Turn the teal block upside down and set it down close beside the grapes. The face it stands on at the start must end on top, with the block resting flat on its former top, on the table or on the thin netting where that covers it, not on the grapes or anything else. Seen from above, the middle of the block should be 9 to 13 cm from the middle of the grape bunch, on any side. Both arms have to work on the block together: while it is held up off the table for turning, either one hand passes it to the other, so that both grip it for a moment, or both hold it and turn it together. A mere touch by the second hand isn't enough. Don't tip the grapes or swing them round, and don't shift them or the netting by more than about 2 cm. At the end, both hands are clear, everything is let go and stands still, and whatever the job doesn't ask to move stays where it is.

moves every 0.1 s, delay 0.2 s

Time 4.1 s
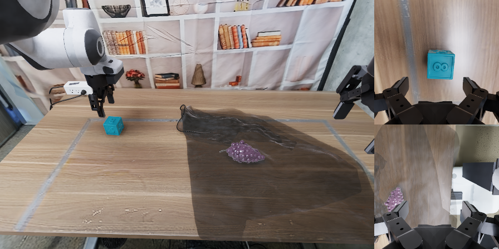C540 R578564310499600500499500400085e578478192 L426612397497600499492499400085e446501289

L501501506501501497500
L501502504
L502504503
L501504502
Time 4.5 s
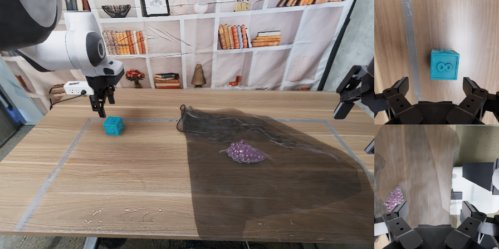C540 R578564310499600500499500400085e578478192 L425613398498600500492500400085e446503290

L500504502
L500504502
L500503502
L501501501
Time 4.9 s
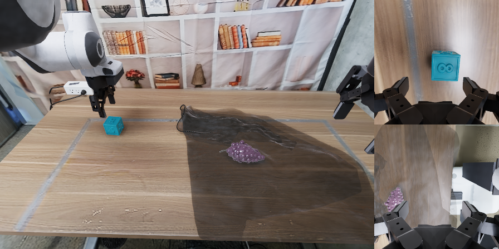C540 R578564310499600500499500400085e578478192 L426614399500600500491500400085e445503290

hold
hold
L500498499
L500499498
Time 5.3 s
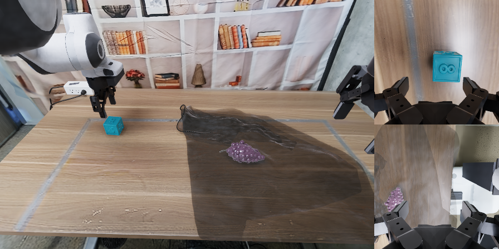C540 R578564310499600500499500400085e578478192 L426615399500600500491500400085e445504291

L500499498
L500499498
L500499498
L500499498
hold
L503499493500501501500
L507499487
L508503484500503501500
L510506482500504501500
L507514485501503501500
L505520489
L502524492
L501527495
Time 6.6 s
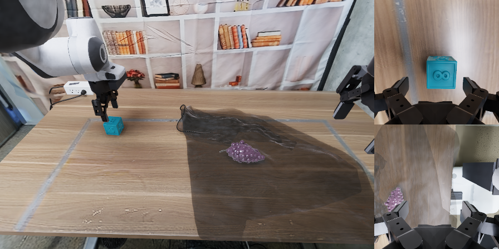C540 R578564310499600500499500400085e578478192 L428617396501600498489498401085e445504291

L501526499
L501525501
L501519502
L500514502
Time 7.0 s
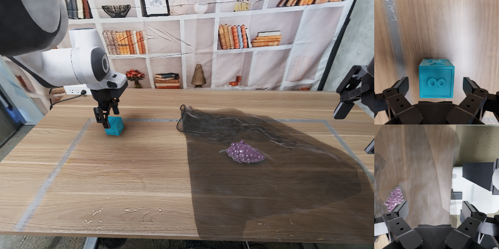C540 R578564310499600500499500400085e578478192 L428624394501600498488498401085e445505291

L500509503502501501460
L500506503502501501460
L500505503502501501460
L500505503503501501460
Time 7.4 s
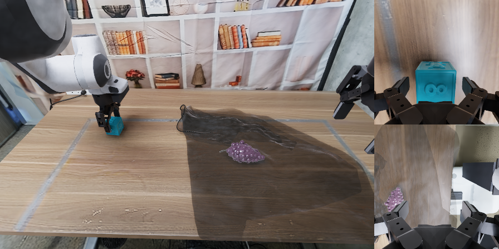C540 R578564310499600500499500400085e578478192 L429628394500600498488498401075e445507293

L500505503503501501460
L500507503502501501460
L500507503502501501460
L500507503502501501460
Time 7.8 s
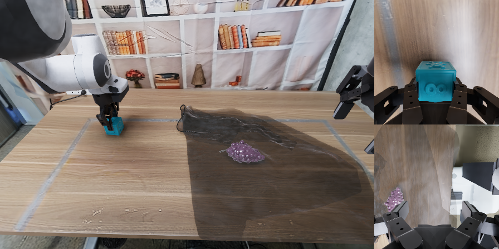C540 R578564310499600500499500400085e578478192 L429628394500600498488498401043e445507293

R499503505500497503500 L501501502
R498506510500493506500 L501494502
R496511519501487513500 L506479500502500496490
R493517526501482518500 L510466498502500490490
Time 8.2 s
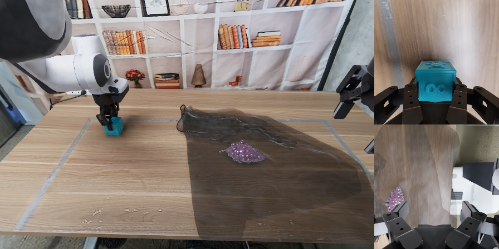C540 R578564310499600500500500400085e579477193 L429628394500600498488498401043e445506292

R491523534501478523500 L520452492501499479490
R489526538502475525500 L525442484500498471490
R488526541504474526500 L533439476498497466490
R488525542505474526500 L539441470498498465490
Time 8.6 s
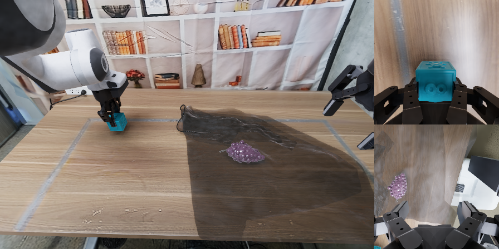C540 R576567316481598502518506402085e583476198 L433622396512599501489503401043e443504290

R488523541508474525500 L550447465497498465490
R488522540510475525500 L559453461497499466490
R488521537512476525500 L567458457497499467490
R487520534513477525500 L571460455497500468490
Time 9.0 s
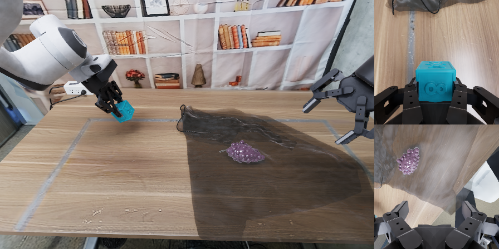C540 R572573325453588501539522411085e589472214 L444607391548588503494506400043e436498284

R487518531515478524500 L573463452497500470490
R487517530516478524500 L573464451497500471490
R486517528518480524500 L574466449497500472490
R486517527520481524500 L574468448497501474490
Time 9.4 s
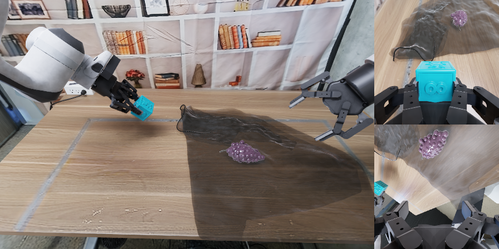C540 R568577334431572501548547426085e588471232 L466598383575567503499506400043e434494279

R486517525521483524500 L574471448497501475490
R486517524522484525500 L574472449497501476490
R487515521523487525500 L574474449498501477490
R487515520524488526500 L573475450498501478490
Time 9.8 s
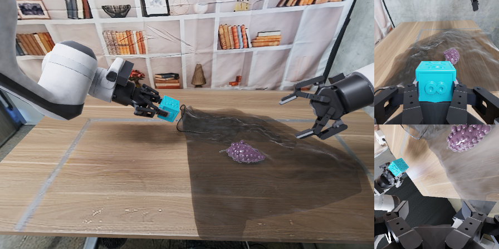C540 R562579340414551500544574448085e584474250 L489592372590543503501504400043e435491276

R486513517525491526500 L573476450498501478490
R484512516526492526500 L573477451498501479490
R484510513524494524500 L566480455499501481490
R485508511522496522500 L560483460499502484490
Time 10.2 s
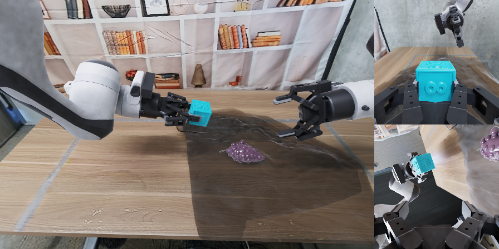C540 R558581343404529499528591470085e581480266 L510588362597523503503502400043e437489275

R485506510517498517500 L545486469499502487490
R486505508513499513500 L534488477499502489490
R490503507508499508500 L519490487500501492490
R495501506505500505500 L509491492500501494490
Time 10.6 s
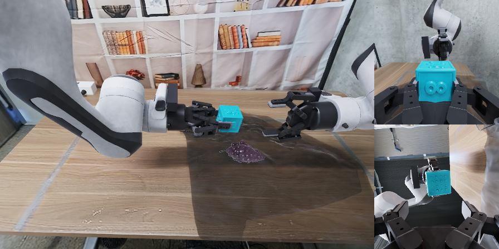C540 R551583345400506498506600494085e581488278 L531585350600507503503501400043e441489276

R500500505503500504500 L503492495500501495490
R502500505502501503500 L502492496500501495490
R502501504502501503500 L502492496500501495490
R501502504502501503500 L502492496500501495490
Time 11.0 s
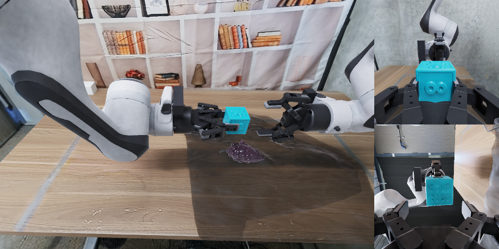C540 R549583346400503497503600498085e581490280 L534584348600504503503500400043e441489276

R501503503 L501494497500501497490
R500504502 L500497498
R500503502 L499498499
hold
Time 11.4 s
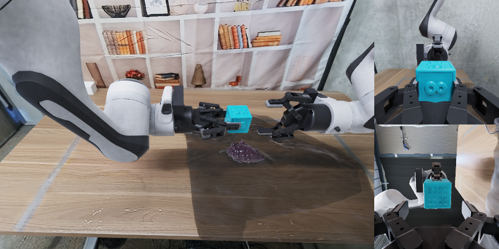C540 R550582347400500498500600500085e581490281 L535583347600501502502500400043e441489277

hold
hold
hold
hold
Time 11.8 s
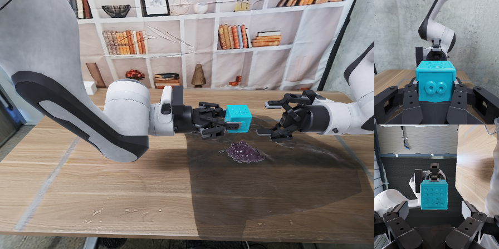C540 R550583347400500498500600500085e581491282 L535582347600500502501500400043e441489277

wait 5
R494499498
R487498497
R477498497
R468498496
R465499496
R464500495
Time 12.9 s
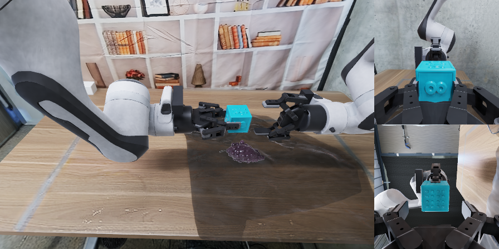C540 R548583347400499498499600500085e581491282 L535582347600500502501500400043e441489277

R471499494
R478498494499502497500
R485498495499502497500
R490497496499502498500
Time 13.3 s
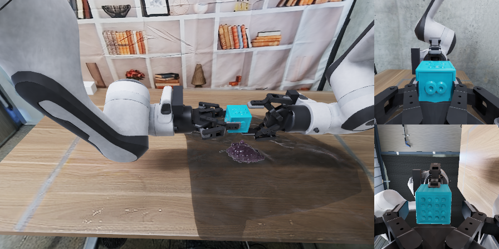C540 R538583347400498496498600501085e578491282 L535582347600500502502500400043e441489277

R492498496499502498460
R493499496499502498460
R494499496499502498460
R494499496499502498460
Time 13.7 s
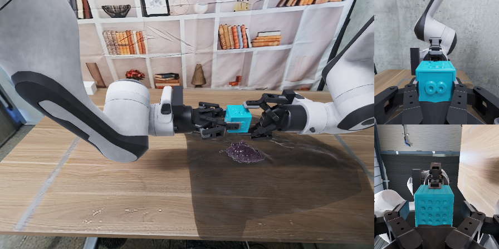C540 R536583347400498496498600501075e577490281 L535582347600500502502500400043e441489277

R494500496499502497460
R495500496499503497460
R497499497499503498460
R496500497499502498460
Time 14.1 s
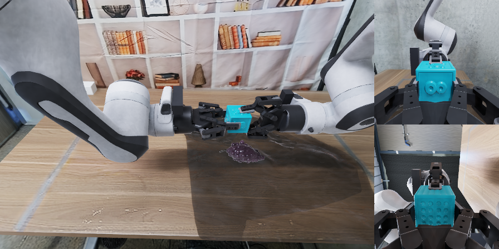C540 R534583347400498496498600501047e577490280 L534582347600500502502501400043e441489277

R496500498499501498460
R495501498
R496501498
R496501498
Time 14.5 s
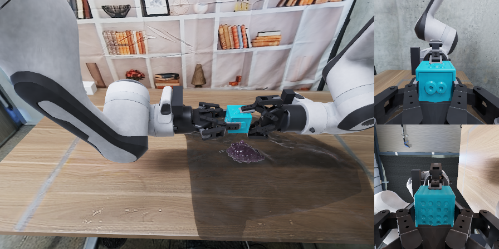C540 R535583347400499497499600501047e577489279 L534582347600500501501501400043e441489276

R496501498 L500501501500500500540
R496501498 L500502501500500500540
R496501498 L499502501500500500540
R497500498 L499501501500500500534
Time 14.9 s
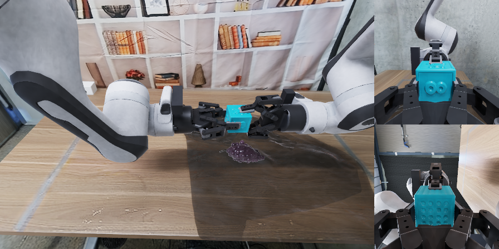C540 R534583347400500497500600501047e577489279 L534582347600500501501501400047e441489276

R500497500 L498501501500500500521
R503497502 L498501501500500500509
R508498501500501497490 L492501500
R511500500500501492490 L486501500
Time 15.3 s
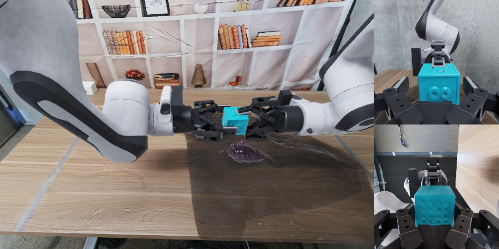C540 R533583346400501497501600500047e576488278 L534582347600500502502501400085e441489276

R512502497500500483490 L475501499
R511502492500498476490 L466501497
R510502486501497470490 L456500493
R510501482501497466490 L450499491499503499500
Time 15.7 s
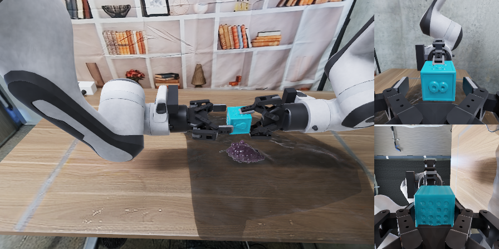C540 R536584347400508500508600499047e577486276 L531582349600501503503501400085e441489276

R509503478501497464490 L453499490498503499500
R510505476501497464490 L458498490498503499500
R509508474501497464490 L470498489498503499500
R509512474501497464490 L479498489498504499500
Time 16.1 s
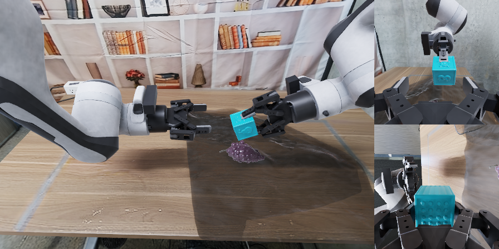C540 R540587345411545500545589499047e577477259 L516583350600501505505502400085e436488274

R508516475501497463490 L489499488498504499500
R508518476501497463490 L496499489498504499500
R507521479502497463490 L499499489498504499500
R507523481502496463490 L500499489498504499500
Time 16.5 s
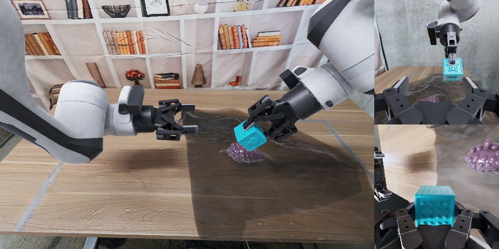C540 R543591338434576499576566498047e580472244 L509582349600501505505503400085e434488272

R507526483501496463490 L500499489498504499500
R506529485501496463490 L500499490498504499500
R506532490501497467490 L499499492498503499500
R506534493501497470490 L498500495
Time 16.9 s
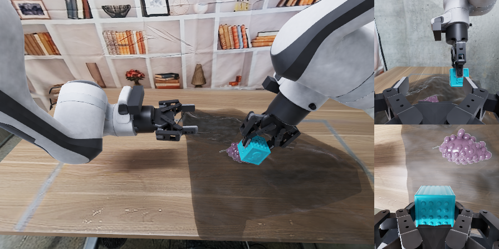C540 R545598332469595499595531499047e579471237 L509582348600501504504502400085e434488272

R508535499500497479490 L498500498
R508536504499497487490
R509529508499497493490
R509521510499497495490
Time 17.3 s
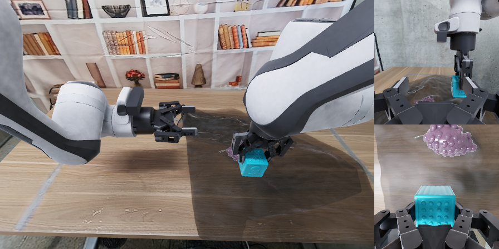C540 R545604327494600501600506499047e577471237 L509582347600500502502501400085e434488272

R508514509499497495490
R506509509499497496490
R505507509499497496490
R504507509499497496490
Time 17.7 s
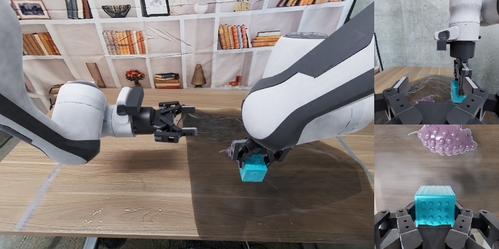C540 R546609327497600500600503499047e574471241 L509582347600500502502500400085e434488272

R503507508499498497490
R501506508499498498490
R500505506
R500502504
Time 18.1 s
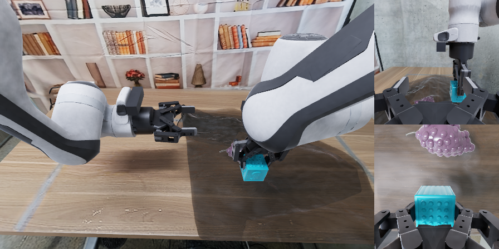C540 R547610328499600500600501501047e574472243 L509582347600500502502500400085e434488272

hold
hold
R501497498
R501497498
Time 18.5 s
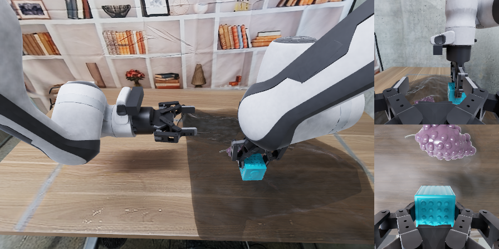C540 R547612330500600499600500502047e573472245 L509582347600500502502500400085e434488272

R501498498
R501498498
R501498498
R501498498
R501498497
R501498497
R500504499
R500510500
R500521501
R499531502
R499538503
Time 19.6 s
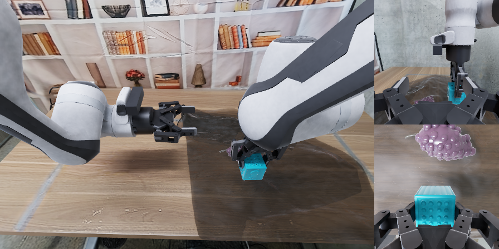C540 R547612330500600499600500502047e572472246 L509582347600500502502500400085e434488272

R498542503
R498537502
R497531502
R496523503
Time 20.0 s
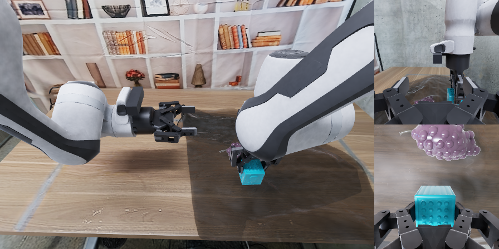C540 R548618330501600500600499503047e570474250 L509582347600500502502500400085e434488272

R496517504
R496512505
R496510505
R496510505501502501538
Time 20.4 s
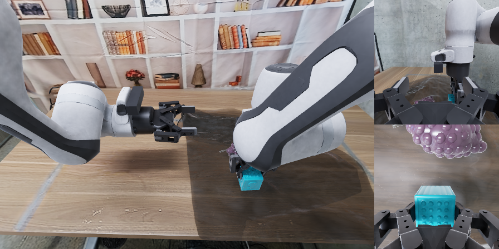C540 R548624329502600499600498503047e568476255 L509582347600500502502501400085e434488272

R495510505501502501538
R495510504500502501538
R495509504500502501530
R495509504500502501517
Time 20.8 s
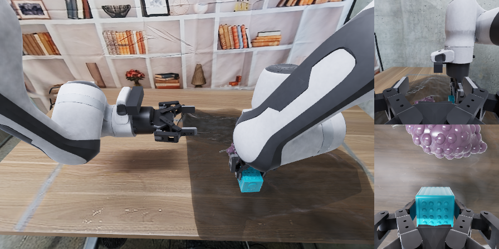C540 R548624330501600499600499503062e568476256 L509582347600500502502501400085e434488272

R496508504
R496500504
R497492504
R497474504
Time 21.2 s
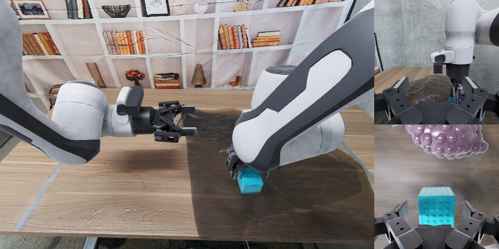C540 R548625330501600499600499503085e568476256 L509582347600500502502501400085e434488272

R497459502
R498447499
R500439497
R501445495
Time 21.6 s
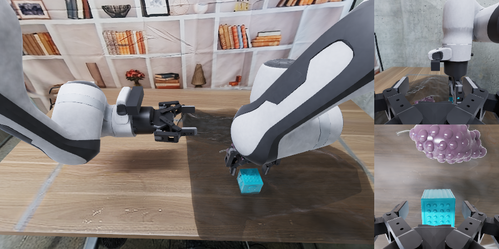C540 R547621332501600499600499503085e569475254 L509582347600500502502501400085e434488272

R503456493
R505472493
R506485493
R506493493
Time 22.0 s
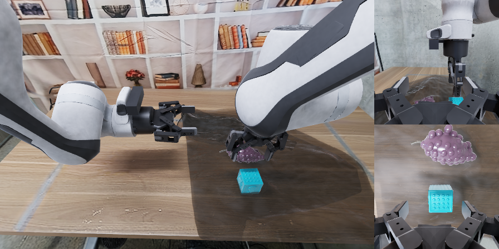C540 R545607332499600499600501503085e573472244 L509582347600500502502501400085e434488272

R506496493
R506496493
R505496494
R503496495
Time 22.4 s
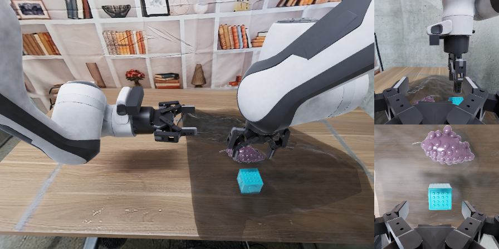C540 R546605332500600499600500503085e574471242 L509582347600500502502501400085e434488272

R502496496
R502497497
R501499498
hold
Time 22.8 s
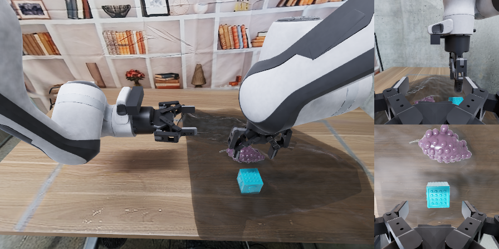C540 R547605331501600499600499502085e574471241 L509582347600500502502501400085e434488272

hold
hold
hold
hold
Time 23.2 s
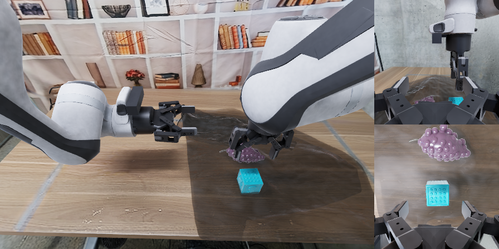C540 R547604330501600499600499502085e575471240 L509582347600500502502501400085e434488272

hold
hold
hold
hold
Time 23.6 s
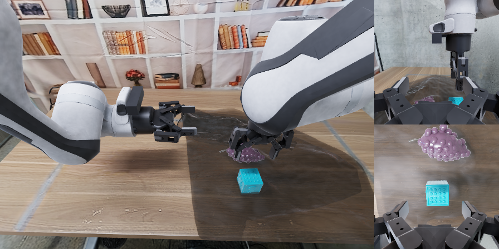C540 R547604330501600499600499502085e575471240 L509582347600500502502501400085e434488272

hold
hold
hold
hold
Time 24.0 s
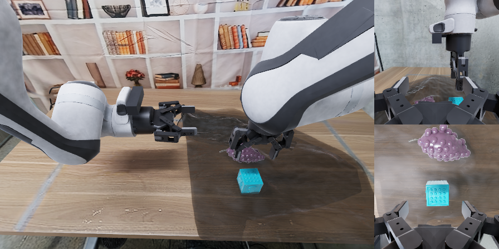C540 R547604330501600499600499502085e575471240 L509582347600500502502501400085e434488272

hold
hold
hold
hold
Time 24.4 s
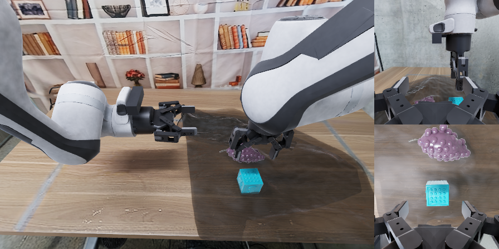C540 R547604330501600499600499502085e575471240 L509582347600500502502501400085e434488272

done
